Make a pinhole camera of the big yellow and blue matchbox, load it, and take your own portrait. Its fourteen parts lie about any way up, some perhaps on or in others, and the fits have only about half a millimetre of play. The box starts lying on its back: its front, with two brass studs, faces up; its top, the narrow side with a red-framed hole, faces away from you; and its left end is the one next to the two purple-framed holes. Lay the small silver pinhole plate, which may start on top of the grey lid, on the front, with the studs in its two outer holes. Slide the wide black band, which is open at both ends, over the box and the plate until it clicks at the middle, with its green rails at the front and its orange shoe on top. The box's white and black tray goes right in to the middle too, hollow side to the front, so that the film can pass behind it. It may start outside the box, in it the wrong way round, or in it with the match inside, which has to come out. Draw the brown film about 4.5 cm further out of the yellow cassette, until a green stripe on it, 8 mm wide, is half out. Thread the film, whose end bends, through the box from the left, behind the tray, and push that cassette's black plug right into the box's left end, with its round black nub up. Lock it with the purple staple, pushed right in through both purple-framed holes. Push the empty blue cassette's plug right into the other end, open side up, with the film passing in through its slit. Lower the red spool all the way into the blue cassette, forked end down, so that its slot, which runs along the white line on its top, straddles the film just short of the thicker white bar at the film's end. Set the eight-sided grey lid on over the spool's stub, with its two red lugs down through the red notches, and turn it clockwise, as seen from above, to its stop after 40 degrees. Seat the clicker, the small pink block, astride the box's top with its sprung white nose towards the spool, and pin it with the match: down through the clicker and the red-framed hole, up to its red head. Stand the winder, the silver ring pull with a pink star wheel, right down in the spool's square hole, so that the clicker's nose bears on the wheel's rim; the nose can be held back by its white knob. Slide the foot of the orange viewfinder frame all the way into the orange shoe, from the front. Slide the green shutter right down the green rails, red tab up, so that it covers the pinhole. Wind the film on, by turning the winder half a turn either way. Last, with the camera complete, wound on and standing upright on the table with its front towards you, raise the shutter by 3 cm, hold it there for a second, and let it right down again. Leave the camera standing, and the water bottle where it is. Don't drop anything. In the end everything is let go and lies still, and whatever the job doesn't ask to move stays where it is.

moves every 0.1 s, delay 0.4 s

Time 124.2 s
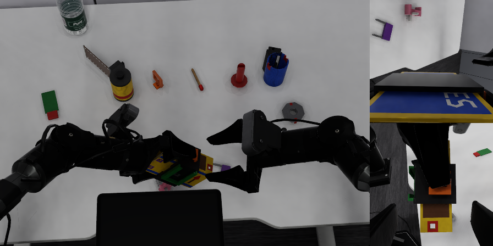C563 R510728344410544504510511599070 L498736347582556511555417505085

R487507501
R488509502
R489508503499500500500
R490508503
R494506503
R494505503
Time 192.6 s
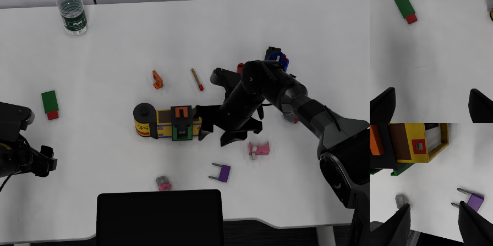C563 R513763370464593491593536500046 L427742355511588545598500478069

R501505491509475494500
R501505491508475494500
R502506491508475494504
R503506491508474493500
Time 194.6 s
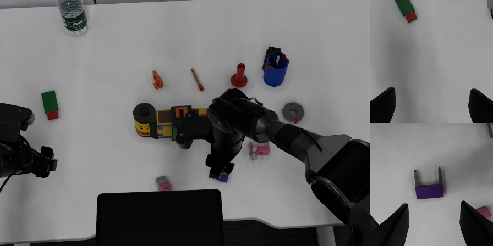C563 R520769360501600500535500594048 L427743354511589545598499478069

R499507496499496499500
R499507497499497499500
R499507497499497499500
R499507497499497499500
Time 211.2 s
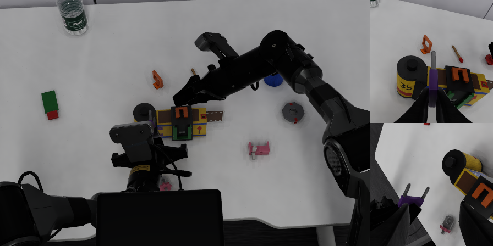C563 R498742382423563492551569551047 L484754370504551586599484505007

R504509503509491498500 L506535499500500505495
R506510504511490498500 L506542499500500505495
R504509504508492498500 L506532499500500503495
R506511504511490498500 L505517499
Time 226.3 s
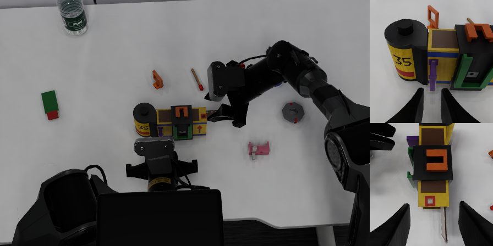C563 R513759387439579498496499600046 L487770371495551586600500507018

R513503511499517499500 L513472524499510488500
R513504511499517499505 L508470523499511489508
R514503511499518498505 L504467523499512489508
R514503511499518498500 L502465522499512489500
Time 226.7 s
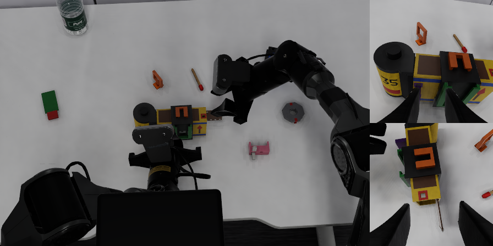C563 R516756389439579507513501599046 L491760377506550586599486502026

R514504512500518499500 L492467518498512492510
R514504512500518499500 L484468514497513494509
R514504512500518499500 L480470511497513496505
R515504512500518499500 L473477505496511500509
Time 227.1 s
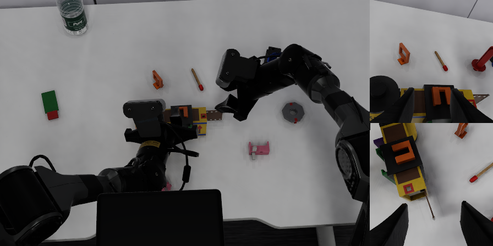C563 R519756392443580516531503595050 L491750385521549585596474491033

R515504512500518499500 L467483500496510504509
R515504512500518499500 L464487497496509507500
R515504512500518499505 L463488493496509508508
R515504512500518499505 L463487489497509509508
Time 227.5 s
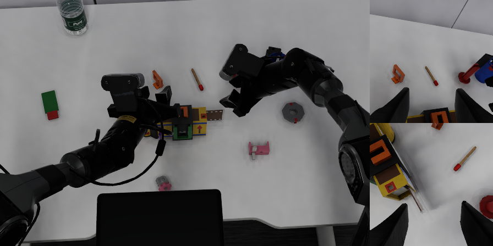C563 R523757395447581525548504588050 L484739389534548581592467481046

R514504511500518499500 L464487487497509509500
R514504511500518498500 L464490484497508510508
R514504511500518498500 L463493481496507510508
R512503511501517499500 L463495480496506510500
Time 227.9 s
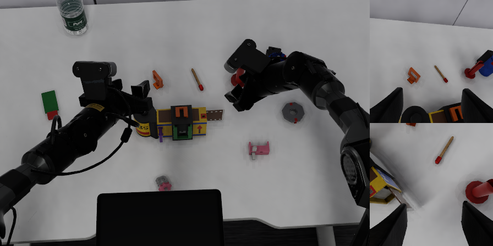C563 R527757399454582534564505577054 L472733388537553576592471475058

R511503511501517499500 L463501478494504511505
R510503510501516499500 L463506476493503511500
R510503510501516499500 L463509475492501511500
R510503511501516499505 L463512474490500511500
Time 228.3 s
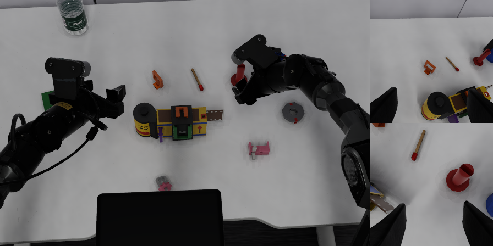C563 R533758402464584541579504562054 L459729382537558572593479469065

R509503512501516500505 L464514473489499511500
R508502513501516500500 L464515472489498511500
R508503513501516500500 L464516471488497511500
R508504513501516499500 L464516470487496511500
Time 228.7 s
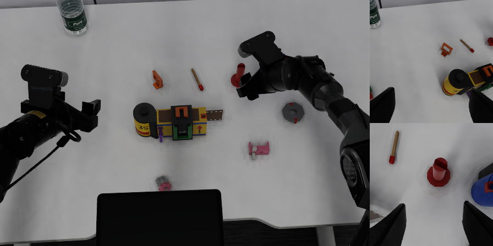C563 R537759405474585546589503545056 L448730374531567568594488469069

R508505511500515499500 L465516470487496510500
R508507510500515499500 L471522471486496508500
R508508509499515499500 L478525473485497506500
R507508508499514499500 L483526477486497505500
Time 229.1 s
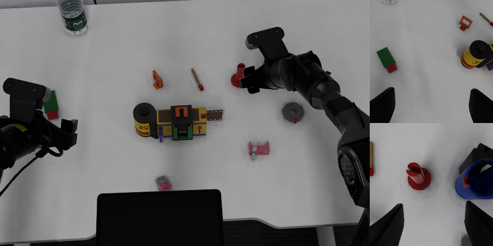C563 R541759409484585550596503527058 L437734365521577560596496472069

R504506506499509499500 L488519483489498503500
R505507507499511499500 L492511490493498501500
R507508508499513499500 L496505494496499500500
R507509508499513500500 L498504496497499500500
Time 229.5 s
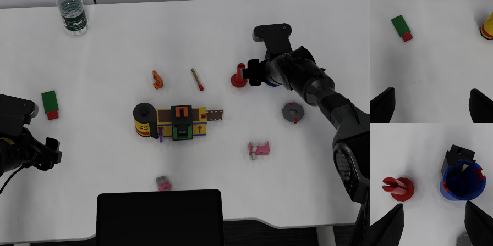C563 R545760412494585552600502508058 L429740357513586550597500476069

R506509507499511499500 L498503497
R504509505499509499500 L498503497
R503509505499508499500 L498502497
R502510504499507499500 L498502498
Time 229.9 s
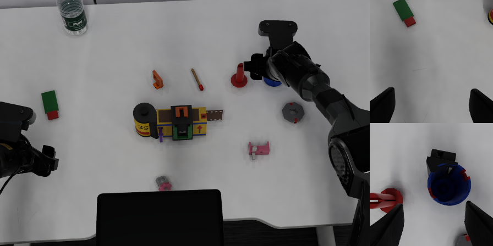C563 R549761414503586551600501493058 L428742355511588547597500477069

R501510504499507499500 L499501499
R501509504499506499500
R499507503499503499500
R497506501
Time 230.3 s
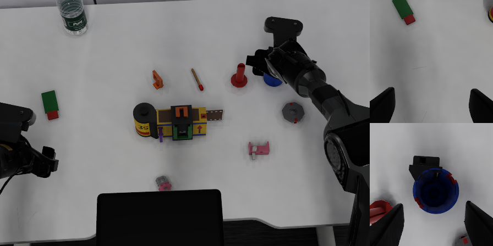C563 R551763416509586550598501481058 L428743354511588546597499477069

R496505500
R496505500
R496505501
R496505500
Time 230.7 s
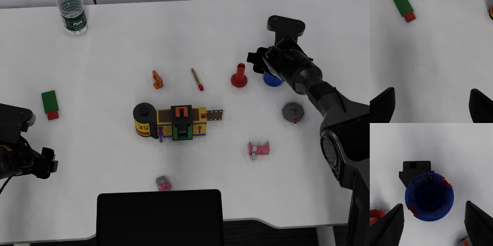C563 R553764417513586549597500475058 L427743354511589545597499478069

R496504500
R497502501
R498501501
hold
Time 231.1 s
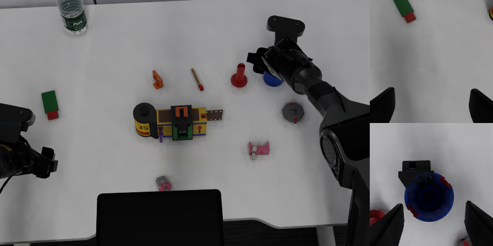C563 R552765417513586548597499475058 L427743354511588545597499478069

hold
hold
R500507504
R501512507
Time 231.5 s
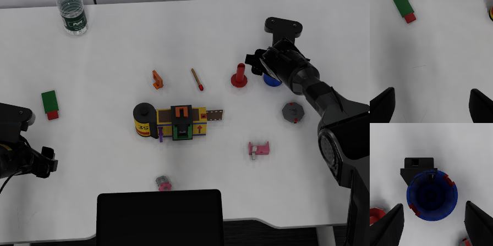C563 R552765417513587548597499476058 L427743354511588545597499478069

R501513507
R500512507
R501509507
R501508507
R502507507
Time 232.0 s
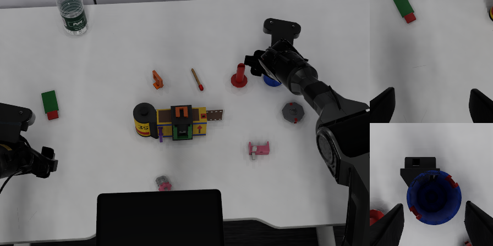C563 R551769418513587548597498477058 L427743354511588545597499478069

R503506506
R504507506
R504507506
R504505506
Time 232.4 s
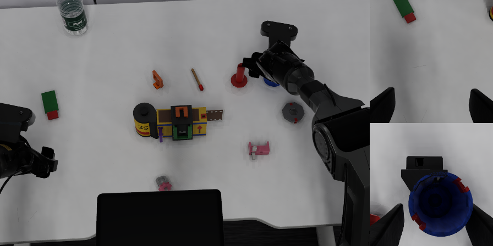C563 R551772419513587548597498477058 L427743354511588545597499478069

R504502504
R504500503
R504499503
R504499503
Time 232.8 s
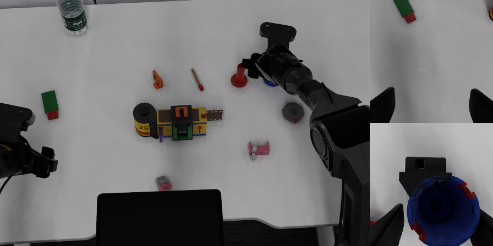C563 R551775420513587548597498478058 L427743354511588545597499478069

R504499502
R503500502
hold
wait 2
R500500500500500501479
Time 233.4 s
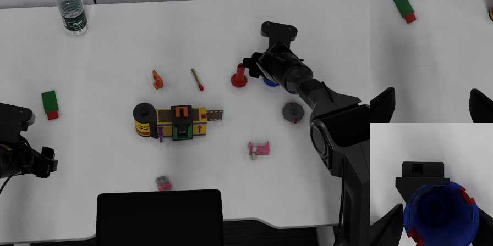C563 R552774421513587549597499477058 L427743354511588545597499478069

R500500499500500501479
R500500499500500501489
R499500499500500501489
R499500499500500500489
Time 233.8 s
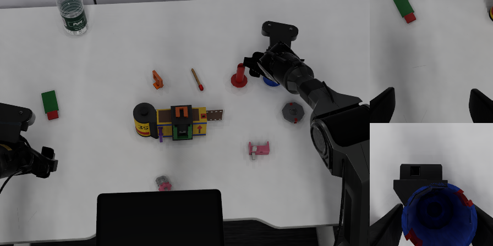C563 R552774421513586549597499477053 L427743354511588545597499478069

R499493498
R499485498
R500479498
R500473498
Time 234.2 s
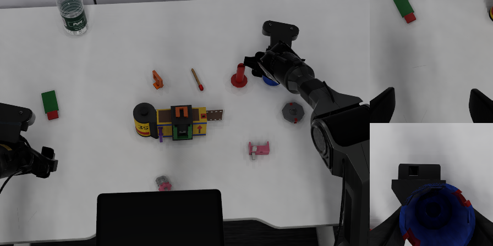C563 R552774422512586549597499477048 L427743354511588545597499478069

R500478500
R500486500
R500492499
R500494499
R500494499
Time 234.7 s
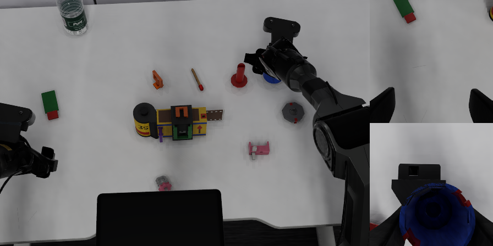C563 R552769421512586549597500476048 L427743354511588545597499478069

R500494499
R500494500
R499496500
R499498500
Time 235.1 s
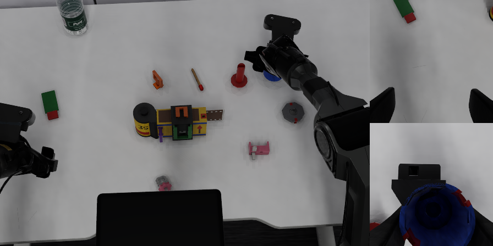C563 R552769421512587549597500476048 L427743354511588545597499478069

hold
hold
hold
R499499497498494499490 L510505506501508500500
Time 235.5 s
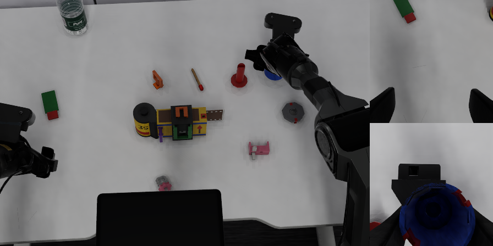C563 R552767421512586549597499476048 L427743354511588545597499478069

R498499494495488497490 L519510513501515499500
R498502490492482496490 L527513519503521498500
R500506488491481495490 L531513522504523497500
R500507487491480496490 L532513522505523497500
R500507486491480496490 L532511522505523497500
R499507486491479496490 L531511522505522497500
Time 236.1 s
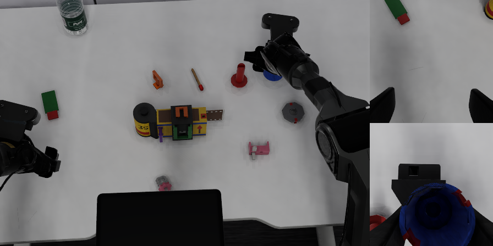C563 R550767419509588546599496488048 L431746357517589542594498466069

R499506485491478497490 L531511522505522497500
R498506486492478498490 L531511522505522497500
R498506486492478499490 L532511522505523497500
R497506486493478499490 L532511522505523497495
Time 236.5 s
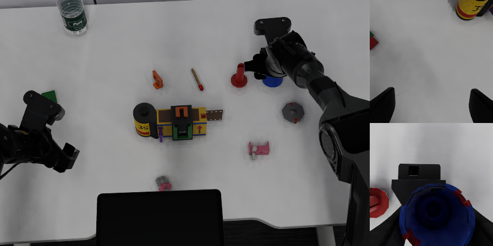C563 R549768416503592540599492512048 L441751364531587538582496443069

R496506485493478500490 L532511521504523497495
R495506485494478500490 L532511519504523497500
R495506485495478501490 L532511518504523497500
R495506485496477501490 L533512516503523496500
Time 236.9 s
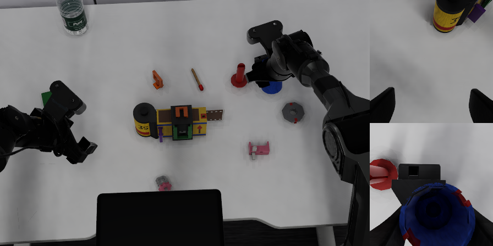C563 R548768412495595532592492538048 L450756371542585532565496425068

R495506485496477502490 L534512515502524496500
R495506485496477503490 L533511514502524496500
R494506485497478503490 L533511513502524496500
R494506485497478504490 L533510513502524496500
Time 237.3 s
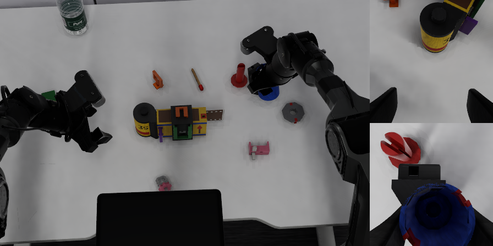C563 R545769408487596525579495561048 L458761379550583524545498411065

R493506485498478504490 L533510513502523496500
R493506485498478505490 L524506507501516497500
R492507485499478505490 L514502500500509498500
R492508484499478506490 L506499496500505499500
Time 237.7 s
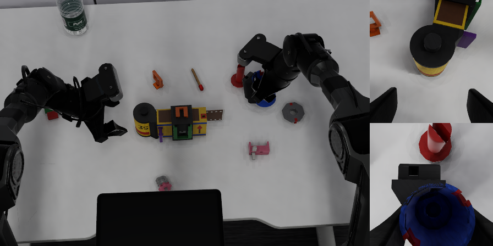C563 R543769404478596518560499580048 L468766386557581512521500402065

R492509484499478506490 L504498495500503499500
R493509484500478506490 L504498495
R493510484500479507490 L504498495
R495510487499486505490 L503498496
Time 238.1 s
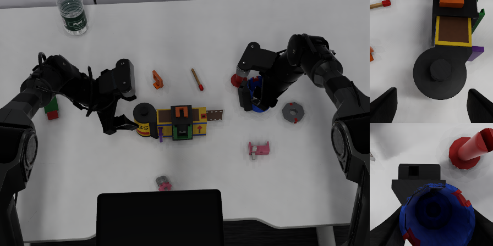C563 R540770400469594511537501593048 L473768389560580506510500400065

R495509488499487505490 L502498497
R495509489499487505490 L501499498
R496508489499488505490
R497510489499489505490
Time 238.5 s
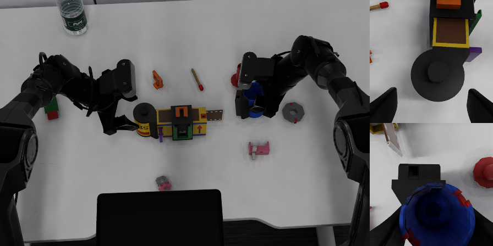C563 R537770397460592505513500599048 L473768388560580505508500400065

R497511488498490505490
R497512488498491505490
R498511488498493505490
R499510491497496503490
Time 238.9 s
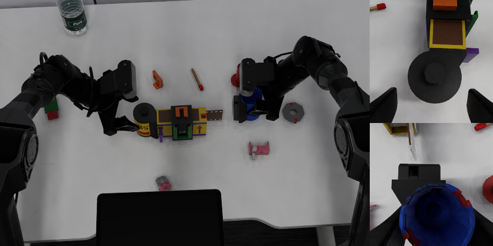C563 R535770395455589502500498600048 L474768388560580504507500400065

R500509493496499502490
R501508494496500501490
R501507494496501501490
R501507495496501501490
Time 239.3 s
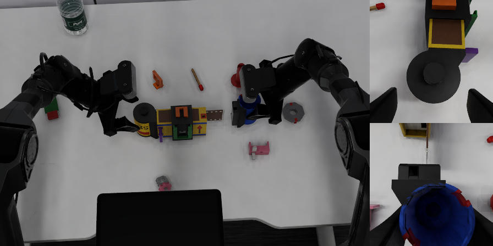C563 R534771393452587499490496599048 L474768388561579504507500400065

R501507495496501501490
R501506495497501501490
R501504496
R501502498
hold
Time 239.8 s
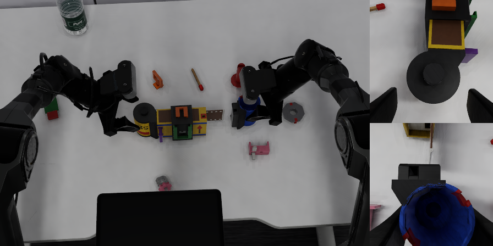C563 R534772393451587497490497599048 L474768388561579504507500400065

hold
hold
hold
L505506501
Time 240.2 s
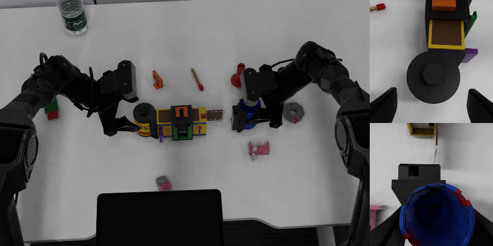C563 R535773392451587496490499600048 L474768388561579504507500400065

L508512501
L508513501500501500500
L507516501
L506517501
L505516502
L504515502
L504515502
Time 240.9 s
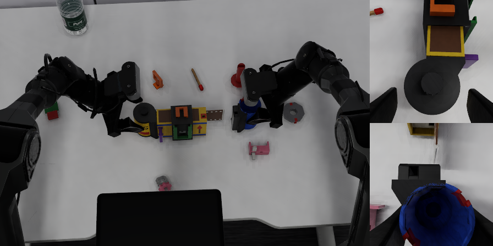C563 R535773392451587496490499600048 L476769388561579504506500400065

L504515501
L504515501
L503513501
L501510501
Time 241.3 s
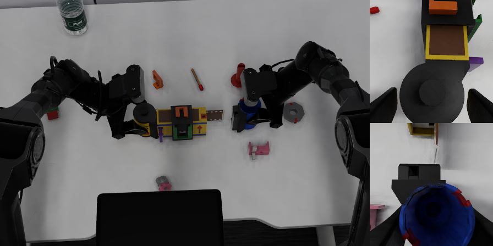C563 R535773392451587496490499600048 L478772388561579504506501400065

L500508501
L499507501
L499507501
L499507501
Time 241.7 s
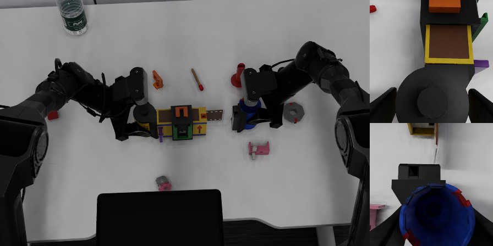C563 R535773392451587496490499600048 L479774388561579504506501400065

L499506501
L500503501
hold
hold
L500500501500500500472
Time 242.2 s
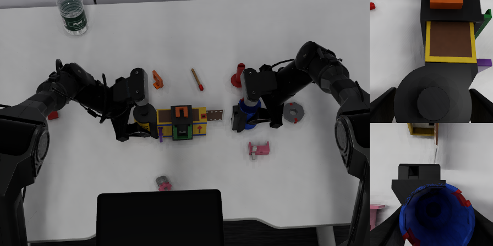C563 R535773392451587496490499600048 L479775388561579504506500400065

L500500500500500500472
L500500500500500500485
L500500501500500500489
L500500501500500500489
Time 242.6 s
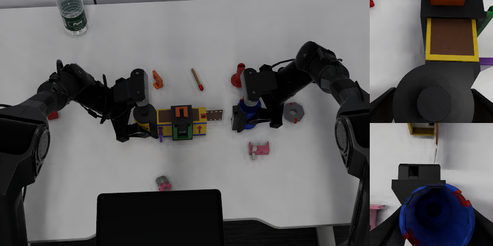C563 R535773392451587496490499600048 L479776388561579504506500400052

L500500501500500500489
hold
hold
hold
